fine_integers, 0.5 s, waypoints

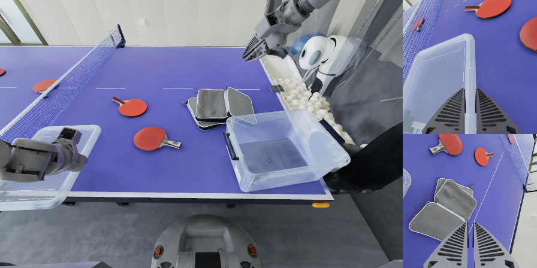R 718 -161 360, 47 39 -79, 69 40 61, 10. L 406 506 94, 50 36 -79, 3 -91 -40, 23. Base. Head 0 48. Camera 48 25 651, 66 -1 -75, 0 -100 0
71831,-16097,35953,13375,24285,8825,1030,40580,50626,9386,-26361,1110,-7170,2262,0,0,0,-6,8431

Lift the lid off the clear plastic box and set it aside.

71828,-16108,35946,13379,24278,8801,1072,40572,50622,9385,-26362,1109,-7170,0,2503,387,-29,-5,8430
